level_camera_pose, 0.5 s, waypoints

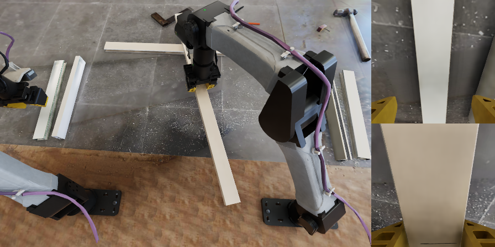R 36 489 329, -2 100 -1, 98 2 20, 40. L -541 493 272, 0 100 -1, 100 0 7, 65. Camera 566, -2 93 37, 100 3 0
R509622332498600499598502520040 L365623318500600499600500507065

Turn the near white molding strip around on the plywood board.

R508620330500600499576500565020
